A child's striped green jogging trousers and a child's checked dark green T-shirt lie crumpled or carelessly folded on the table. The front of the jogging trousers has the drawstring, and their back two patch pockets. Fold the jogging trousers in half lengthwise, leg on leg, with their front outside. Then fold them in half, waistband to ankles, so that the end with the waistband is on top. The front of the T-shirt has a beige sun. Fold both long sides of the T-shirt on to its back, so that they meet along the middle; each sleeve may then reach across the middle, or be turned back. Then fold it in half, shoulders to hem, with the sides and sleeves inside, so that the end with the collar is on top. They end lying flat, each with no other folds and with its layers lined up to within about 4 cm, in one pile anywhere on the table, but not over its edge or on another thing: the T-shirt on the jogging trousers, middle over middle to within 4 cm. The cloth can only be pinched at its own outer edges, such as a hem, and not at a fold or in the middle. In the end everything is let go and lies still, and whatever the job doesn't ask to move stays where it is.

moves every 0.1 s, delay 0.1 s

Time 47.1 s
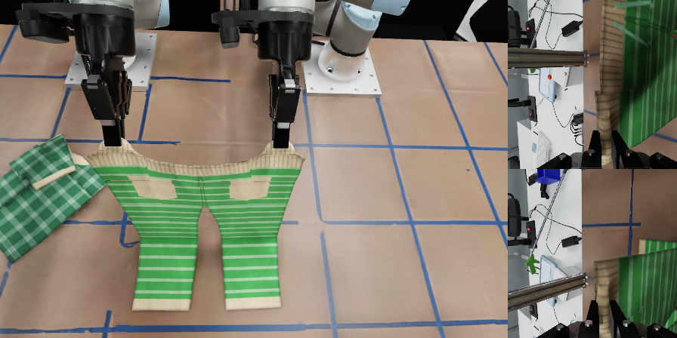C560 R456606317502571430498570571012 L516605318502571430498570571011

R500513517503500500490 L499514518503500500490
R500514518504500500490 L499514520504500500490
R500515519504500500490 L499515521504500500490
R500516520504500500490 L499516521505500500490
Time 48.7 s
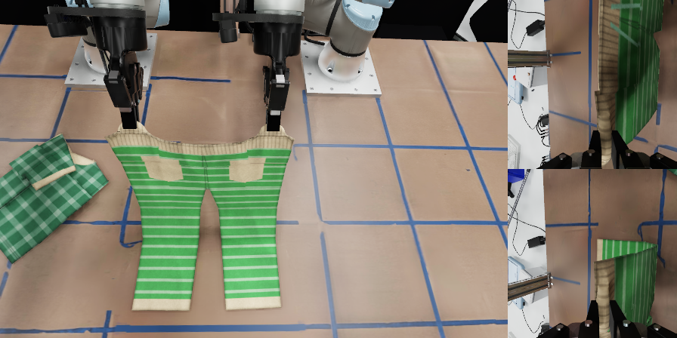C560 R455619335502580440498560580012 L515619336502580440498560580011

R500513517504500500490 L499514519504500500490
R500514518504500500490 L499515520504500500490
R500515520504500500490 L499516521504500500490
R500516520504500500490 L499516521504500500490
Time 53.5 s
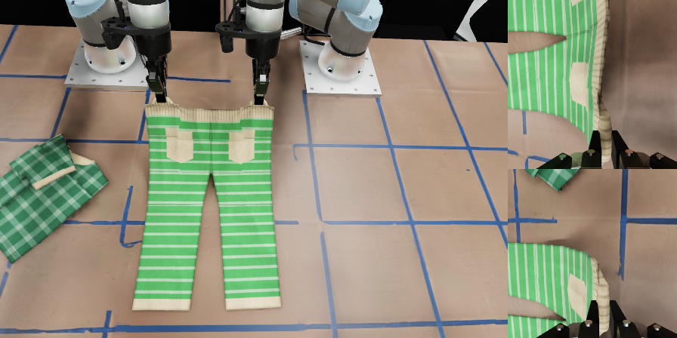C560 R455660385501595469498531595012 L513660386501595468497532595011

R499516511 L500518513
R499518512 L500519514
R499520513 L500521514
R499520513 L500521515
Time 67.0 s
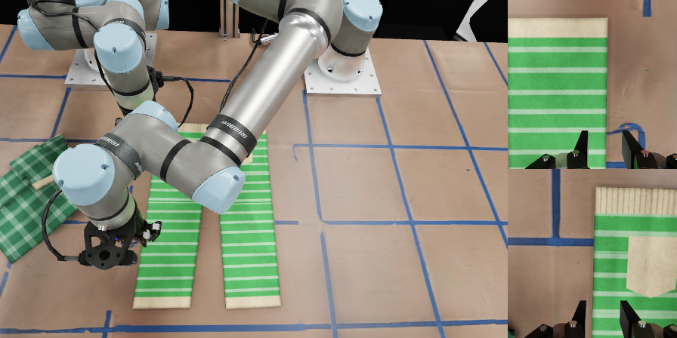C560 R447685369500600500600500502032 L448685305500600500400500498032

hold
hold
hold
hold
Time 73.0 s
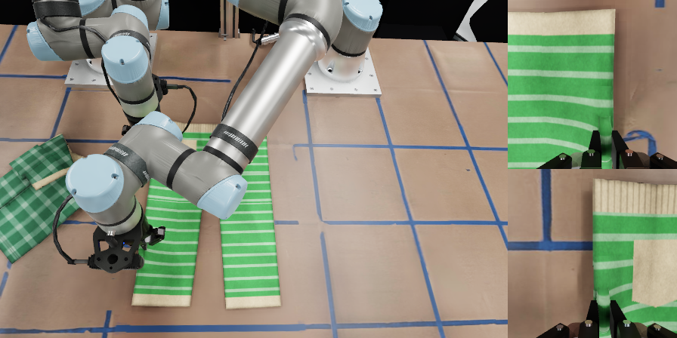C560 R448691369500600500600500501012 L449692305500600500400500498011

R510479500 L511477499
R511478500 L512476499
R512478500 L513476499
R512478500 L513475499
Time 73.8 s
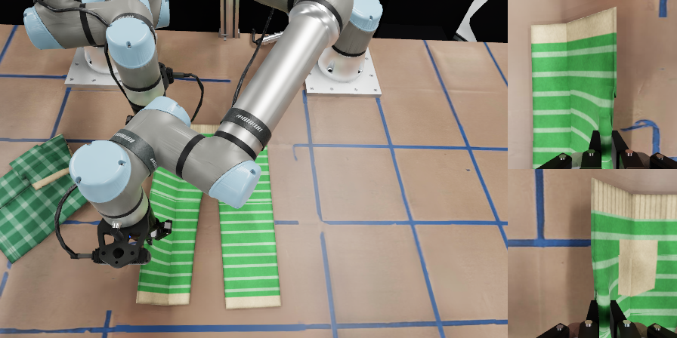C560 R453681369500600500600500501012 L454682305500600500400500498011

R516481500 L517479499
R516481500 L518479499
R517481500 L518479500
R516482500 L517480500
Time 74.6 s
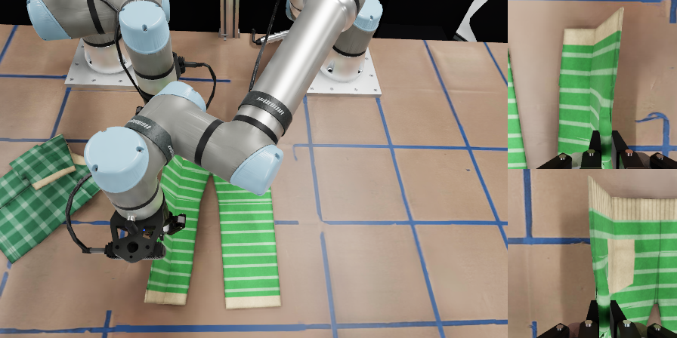C560 R461672369499600500600501501012 L462674305499600500400499498011

R520487501500499505490 L521483499500500505490
R520487500500500505490 L522483499500500505490
R520487500500500505490 L521484499499500505490
R521488500500500506490 L522485499499500506490
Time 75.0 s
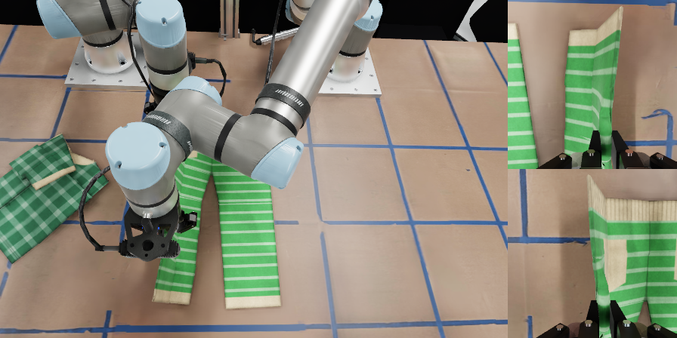C560 R466669369495600500600505502012 L467671305495600501400495498011

R522490500500500506490 L522486500499500507490
R522491501500500507490 L523487500499500507490
R523491501500500507490 L524488500500500508490
R523492501500500508490 L524488499500500508490
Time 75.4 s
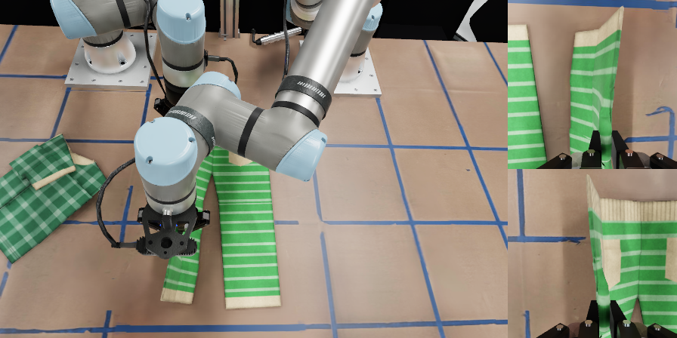C560 R471667369490599500599510502012 L472668305490599500401490498011

R523492501500500508490 L524489499500500508490
R523492500500500508490 L524489499499500508490
R518494500500500506490 L518491499499500506490
R518495500500500506490 L519492500499500506490
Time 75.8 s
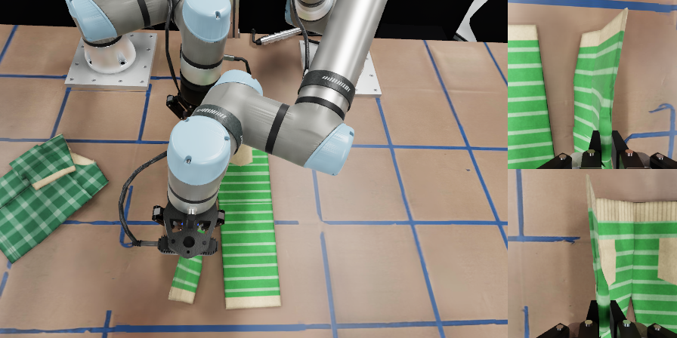C560 R476665369484599500599516502012 L477666305484599500401484498011

R518496501500500506490 L519493500499500506490
R520497501500500507490 L522494500500500507490
R522497501500500507490 L523494499500500508490
R523498501500500508490 L524494499500500508490
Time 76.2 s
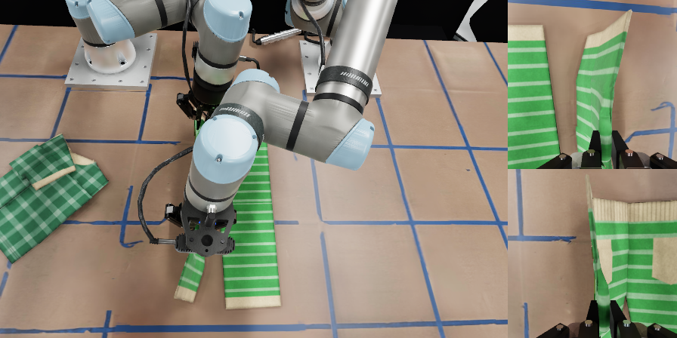C560 R481664369478598500598522501012 L482665306479598500402479498011

R524498500500500508490 L525494499499500508490
R524498500500500508490 L525494499499500508490
R519498500500500506490 L520495499499500507490
R519500500500500506490 L520496500499500507490
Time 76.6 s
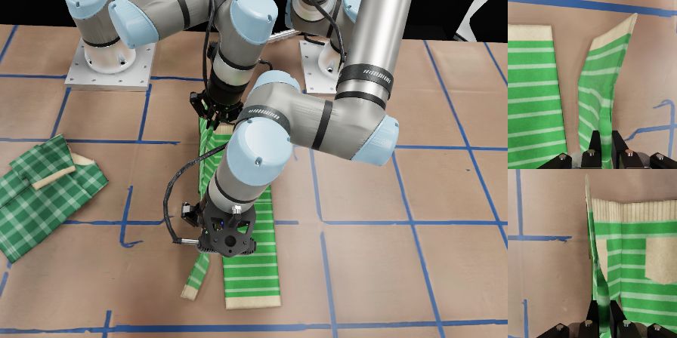C560 R486663369472596500596528501012 L488664306472596500404472499011

R519501501500500507490 L520498500499500507490
R521502501500500507490 L521499500500500507490
R522503501500500508490 L523500499500500508490
R523503501500500508490 L524500499500500508490
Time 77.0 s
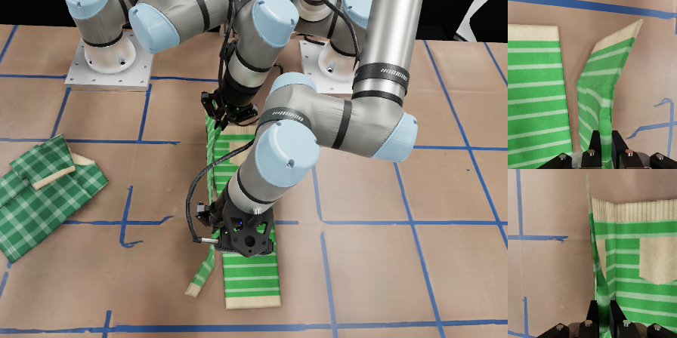C560 R490663369468595499595532501012 L492665306468595500405468499011

R524503501500500508490 L525500499499500508490
R524503501500500508490 L525500499499500508490
R524505501500500508490 L524501500499500508490
R523506500500500509490 L524503500499500508490
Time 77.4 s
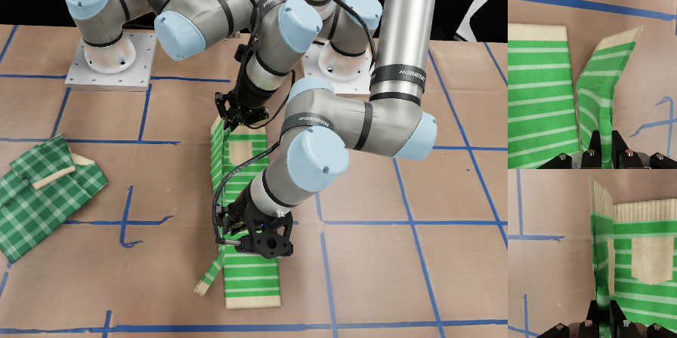C560 R496664370461592499592539501012 L498665306461592500408461499011

R523508500500499509490 L524504500499500509490
R522509500500499509490 L524505499499500509490
R522509501500499509490 L524505499500499509490
R522509501500500509490 L523506499500499509490
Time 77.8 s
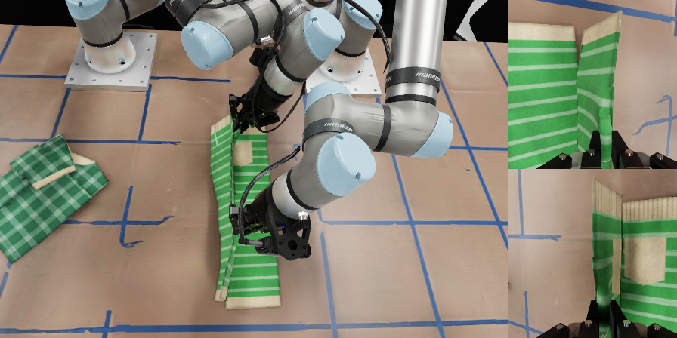C560 R501665369455589499589545501012 L503667306455589500411455499011

R522509501500500508490 L522505499500499508490
R521510501500500508490 L521507500499500508490
R520512501500500508490 L521508500499500508490
R520513501500500508490 L521510500499500508490
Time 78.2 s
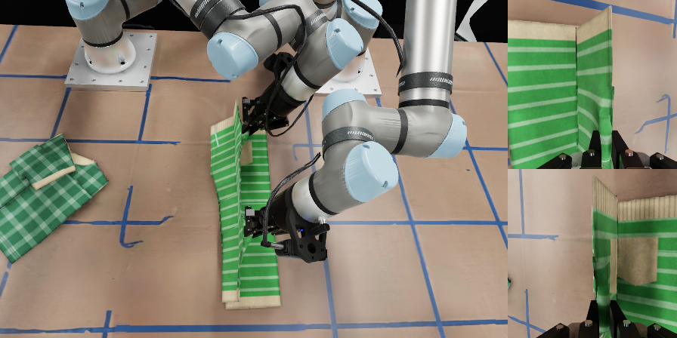C560 R507668370448586499586552502012 L509669306448586500414448498011

R519514501500500509490 L521511499499500509490
R519514500500500509490 L521511499499500509490
R519515500500500509490 L521512499499500509490
R518513500500500508490 L518512499500500508490
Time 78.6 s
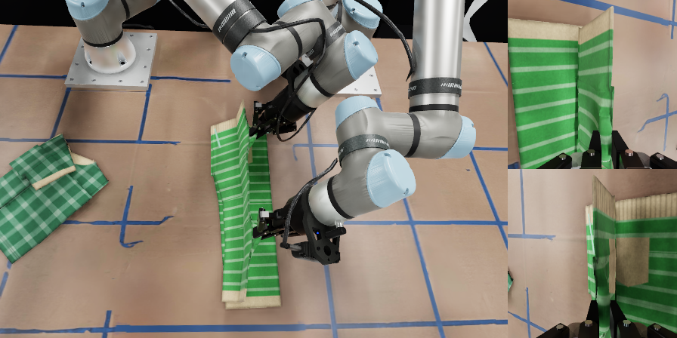C560 R511671370443582499582557501012 L513671306443582499418443499011

R517515501500500508490 L517513500500500508490
R516516501500500508490 L516515500500500508490
R515518501500500508490 L516516500500500508490
R515519501500500509490 L516517499500500509490
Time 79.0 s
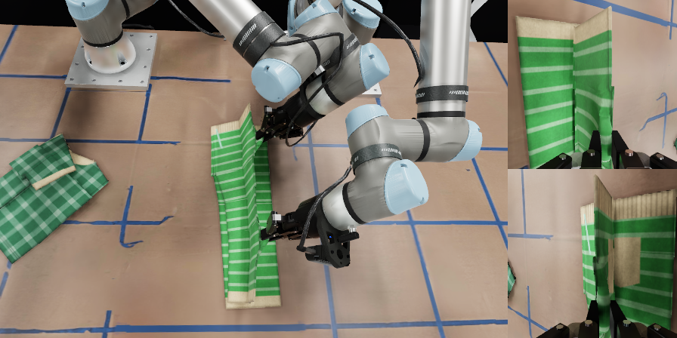C560 R515674370438578499578562501012 L517675306438578499422438499011

R514519501500500509490 L516518499499500509490
R514520501500500509490 L516518499499500509490
R513518500500500508490 L514516499499500508490
R511519500500500507490 L512517499500500507490
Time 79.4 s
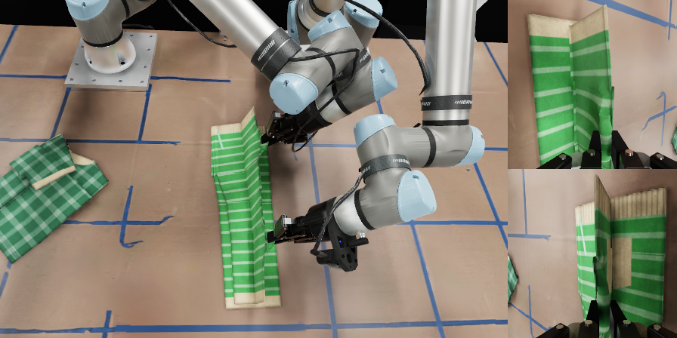C560 R519679370432573499573568501012 L521680306432573499427432499011

R510520500500500507490 L511518499500500506490
R509521501500500506490 L510520499500500506490
R509522501500500506490 L510521499500500506490
R508523501500500506490 L509522500500499506490
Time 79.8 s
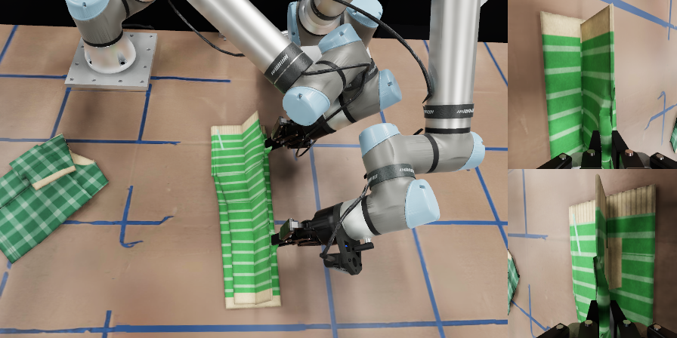C560 R521684370428569499569572501012 L523684306428569499431428499011

R508524501500500506490 L509522500500499506490
R508524500500500506490 L509522500500499506490
R507524500500500505490 L508523499499500505490
R506524500500500503490 L507523499499500503490
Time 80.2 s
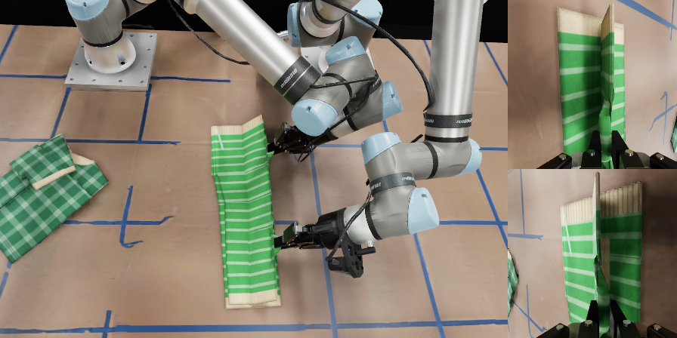C560 R523688370425566499566575501012 L525689306425566499434425498011

R505524501 L506523499
R504523501 L505522499
R503516501500500501514 L504514499500500501514
R502508500500500501511 L503507499500500501511
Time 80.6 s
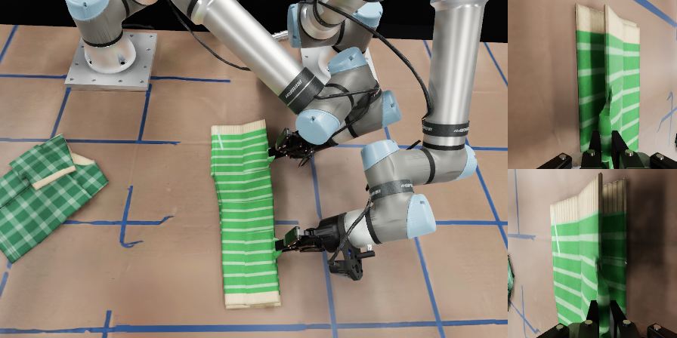C560 R524694370424565499565576501012 L526695306424565499435424499011

R502502500500500501520 L502500499500500501520
R501497500500499500520 L502495499500500500520
R503491501500499500514 L504489499500500500512
R505486501500499500509 L507484499500500500509
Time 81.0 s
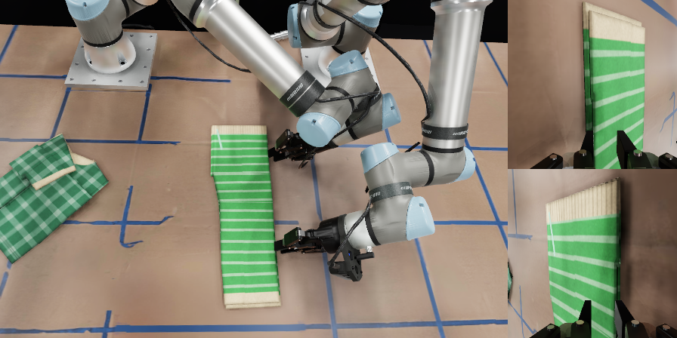C560 R524695370423564499564577501030 L526696306423564499436423499030

R508481501 L509479498
R508481500 L509480498
R509480500 L510479498
R509480500 L510478498
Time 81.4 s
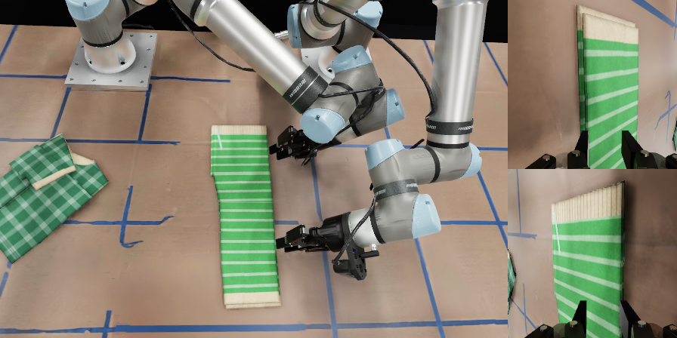C560 R526691370423564498564577501032 L528692306423564500436423499031

R510479501 L511477498
R509482501 L510480498
R506488501 L508485499
R504493501 L506489499
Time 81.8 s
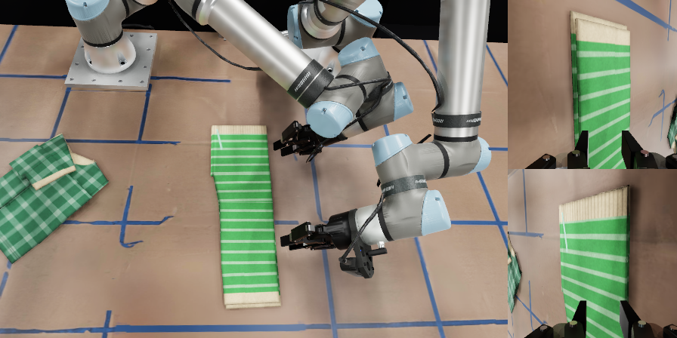C560 R528687370424564498564576501032 L530688306423564500436423499031

R502497501 L504493499
L503495498
L502496498
L502497498
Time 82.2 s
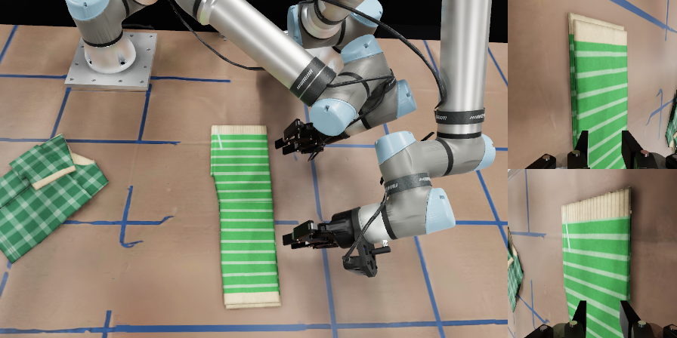C560 R528685370424564498564576501032 L531686307423564500436423499031

L502497498
L501498499
hold
hold
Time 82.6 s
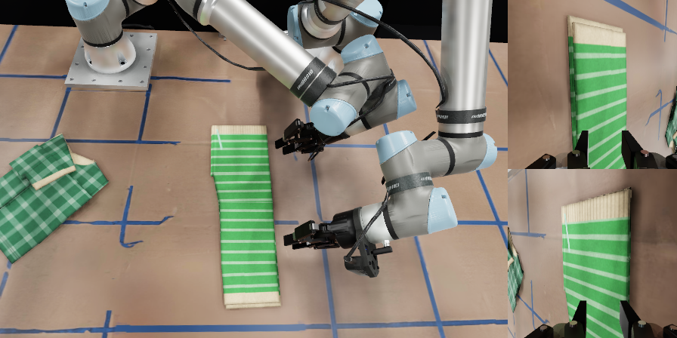C560 R528685370423564498564577501032 L531686306423564499436423499031

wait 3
R498499499
R491496497501500498500
R481492494503499496500
R467486491505498493500
R453482489506497490500
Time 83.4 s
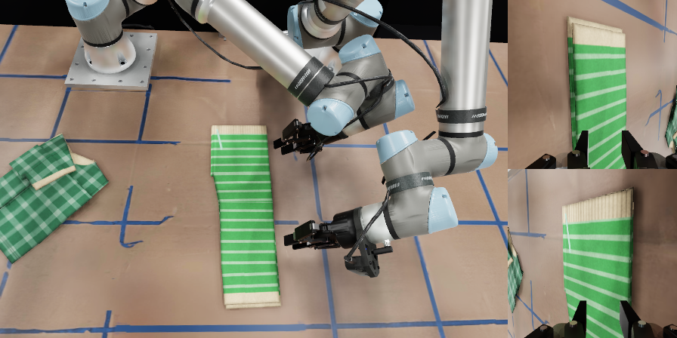C560 R526685369425566499566575503032 L531685306423564499436423499031

R440480491506496488500
R430480495506495487500
R422482500506494486500
R418485506506494486500
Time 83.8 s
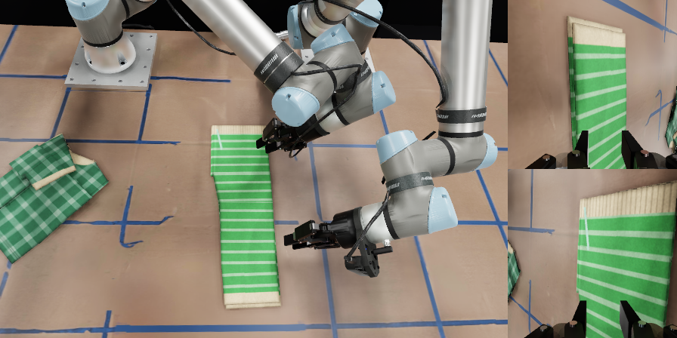C560 R514681367430572500571569508032 L531685306423564499436423499031

R419488511505494487500
R424492515504494488500
R435495516503494490500
R450497514502495493500
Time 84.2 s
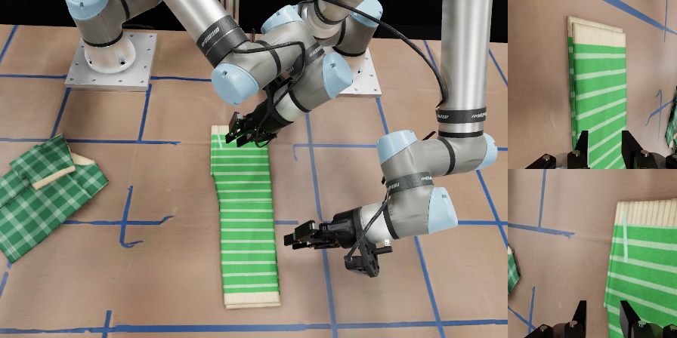C560 R495678369438579500578561515032 L531686306423564499436423499031

R467498510501497495500
R481499506500498497500
R490499503
R495499501
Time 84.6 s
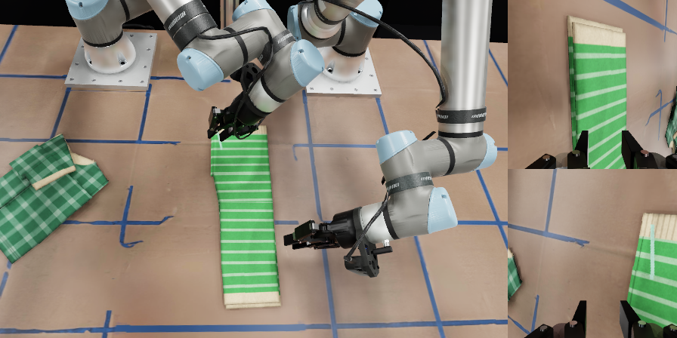C560 R486677372442582499580557518032 L531686306423564499436423499031

R497499500
R498499500
hold
R497499499
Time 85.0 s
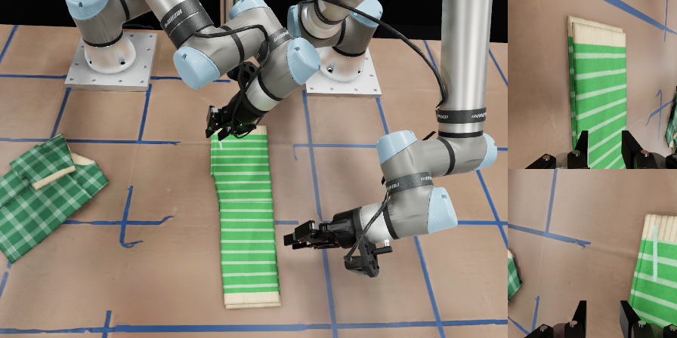C560 R485677372443582499581556518032 L531686306423564499436423499031

R492499496502500499500
R484499492504500498500
R473499487506500497500
R461499484509500495500
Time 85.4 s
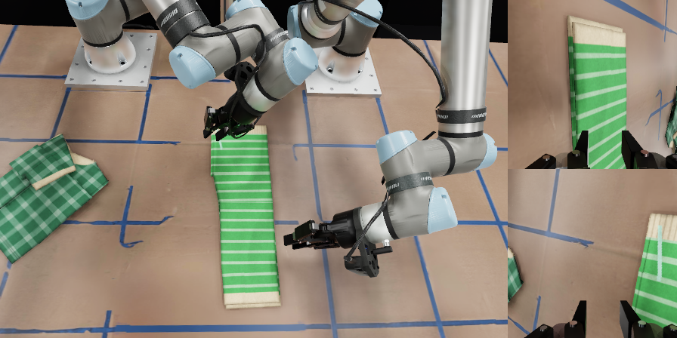C560 R483677371444583500581555519032 L531686306423564499436423499031

R449499480510500493500
R438500479512500490500
R428500478513499488500
R420500479513499486500
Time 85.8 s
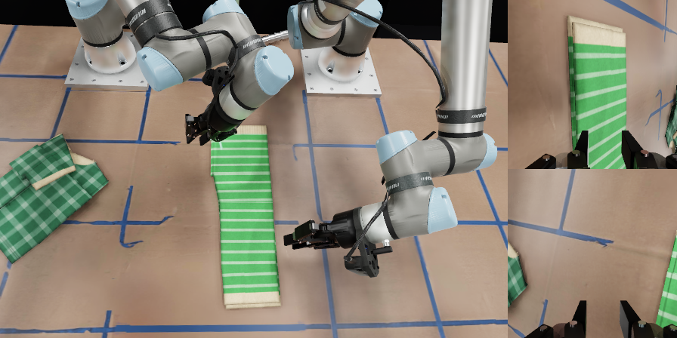C560 R470677366449586508584548524032 L531686306423564499436423499031

R413500482513498484500
R408501486512497482500
R405502491511496481500
R404503496509495480500
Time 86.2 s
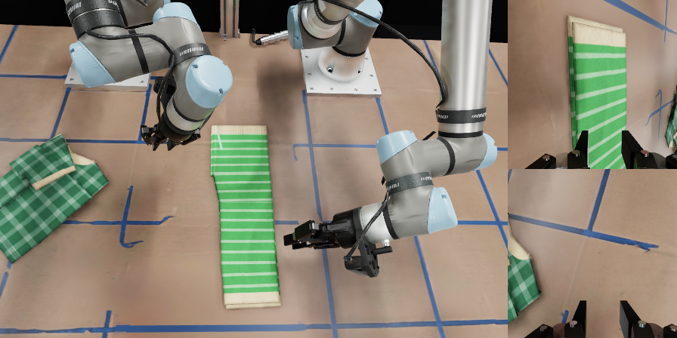C560 R451677362459590516589535529032 L531686306423564499436423499031

R404503501506494479500
R405504506504493479500
R408505511501492479500
R412506516498492480500
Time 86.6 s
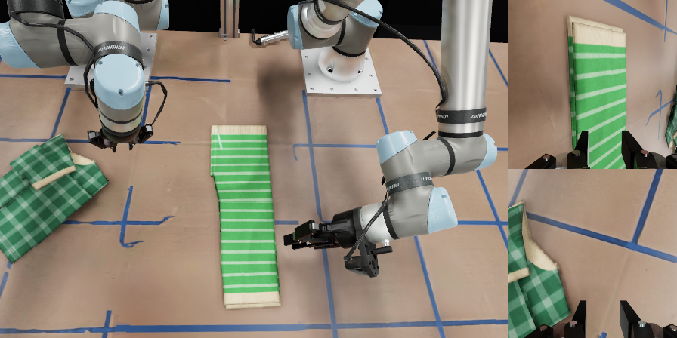C560 R428677362474595520592518535032 L531686306423564499436423499031

R417507520496491482500
R423507523494491483500
R430508524493491485500
R436508525492491487500
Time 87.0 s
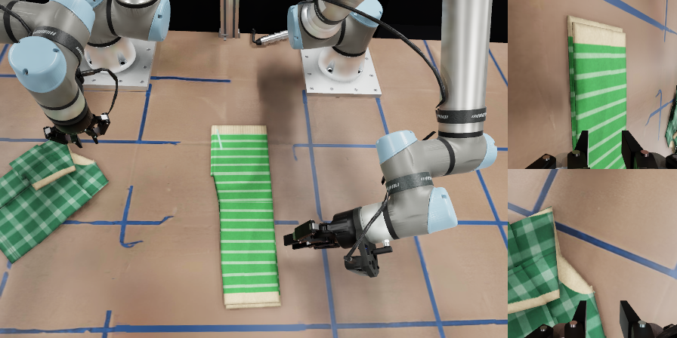C560 R407679366488598516591504541032 L531686306423564499436423499031

R443508525491491490500
R450508524491491492500
R457508522491492494500
R463507520491493495500
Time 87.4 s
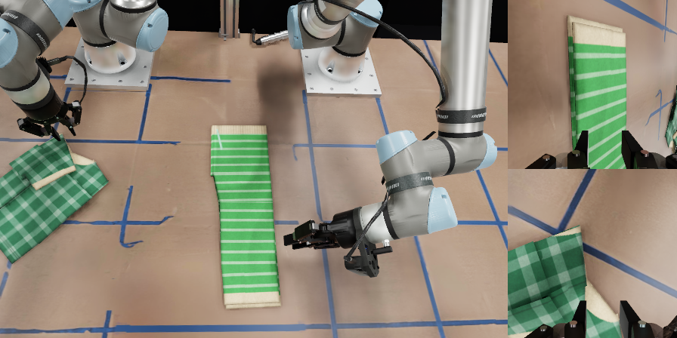C560 R393680372497600509588499548032 L531686306423564499436423499031

R470506517492494497500
R477505514494495498500
R484504510496496499500
R490503506497498499500
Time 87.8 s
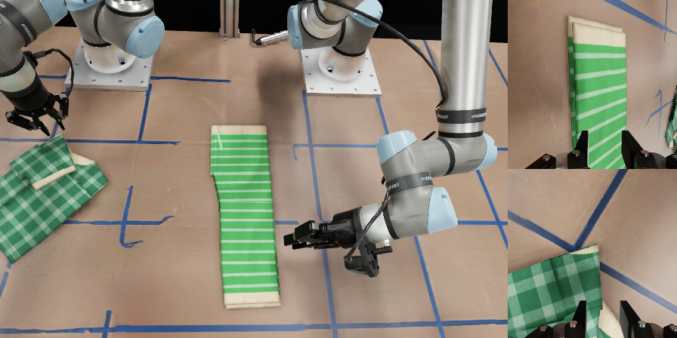C560 R385682377499600502585500553032 L531686306423564499436423499031

R494502503
R497501501
hold
hold
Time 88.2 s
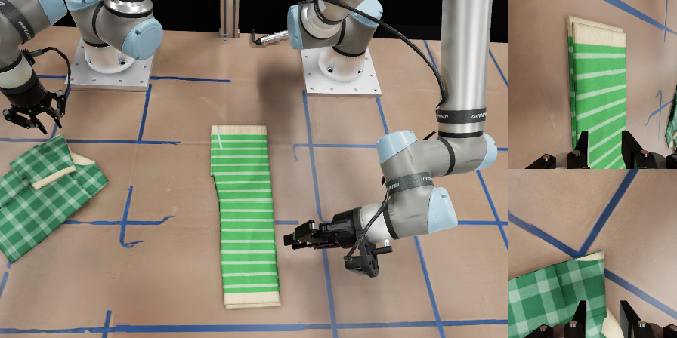C560 R383682378500600500584500554032 L531686306423564499436423499031

L495500506499502498500
L480500525495510494500
L461501554490521487500
L442501589484535480500
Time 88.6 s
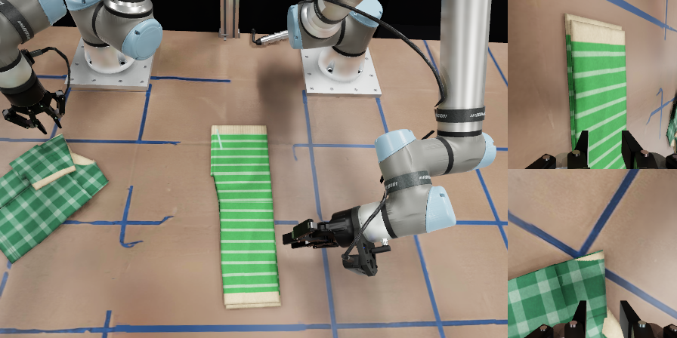C560 R383682378500600500584500554032 L529686308424565500435424502031

L432501622478549473500
L445501604481541477500
L450501623478550474500
L461501637475557472500
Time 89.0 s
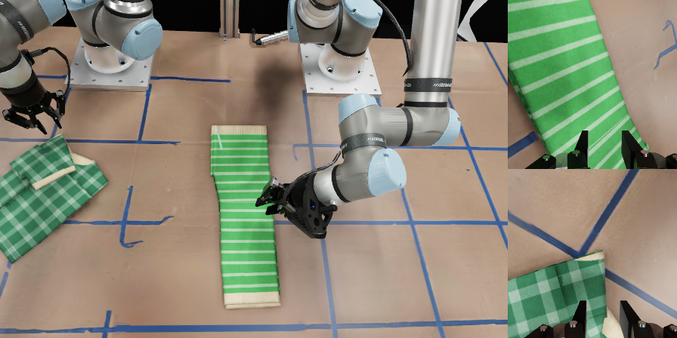C560 R383683378500600500584500554032 L513686334442581512428443539031

L473501612480547477500
L483500624477554475500
L496499625476557474500
L507497628474561473500
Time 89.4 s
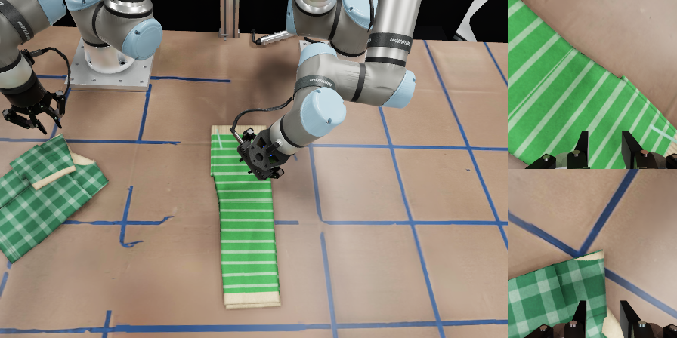C560 R383682378500600500584500554032 L507686360464592516441464572031

L510498599480549479500
L517497588481546480500
L520497572484540483500
L519497556487532486500
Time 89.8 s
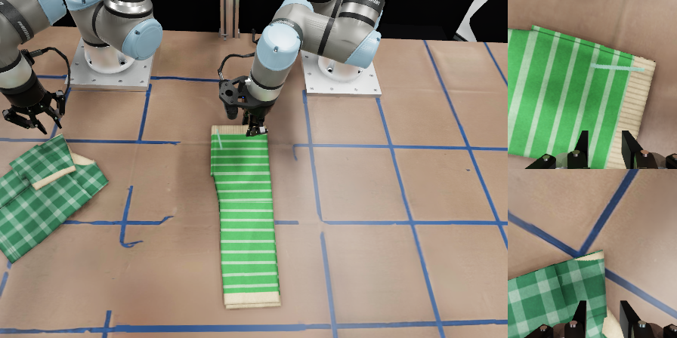C560 R383682378500600500584500554032 L508685387489599509475489596031

L514498538491522490500
L510499523494514494500
L506500512497507497500
L503500506498504498500
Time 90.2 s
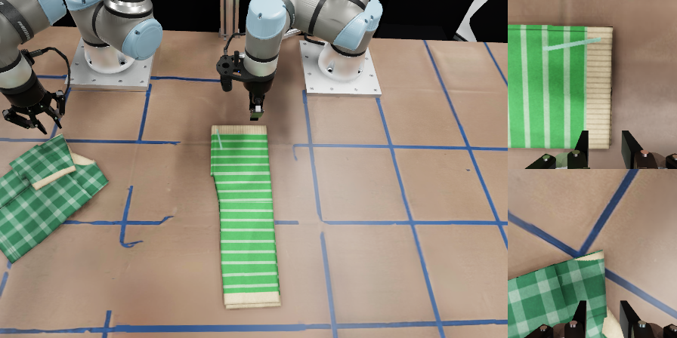C560 R383682378500600500584500554032 L512684397499600501495499600031

L502500504
L501501502
hold
hold
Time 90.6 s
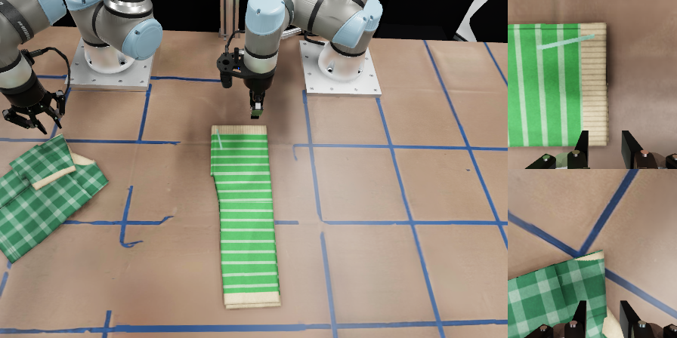C560 R383682378500600500584500554032 L512684398500600500498500600031

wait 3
L500506500
L500512500
L500517501
L500521501
